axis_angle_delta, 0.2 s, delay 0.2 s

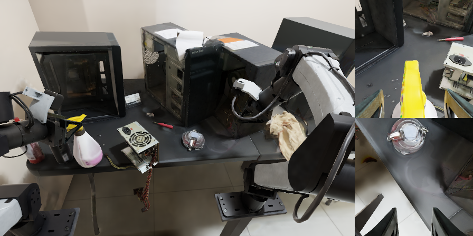R 184 -304 220, 38 30 -87, 81 -57 16, 32. L 209 230 199, 79 -46 -41, -50 -86 -1, 57. Camera -244 -3 566, 77 -15 -62, -14 -99 7

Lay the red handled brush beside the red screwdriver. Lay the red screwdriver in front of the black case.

right position: -0.1 -2.4 -0.6; rotation: -0.31 0.19 -0.93 2.8; gripper: 3.2
left position: -0.4 0.2 3.8; rotation: 0.53 0.15 -0.84 8.4; gripper: 5.8
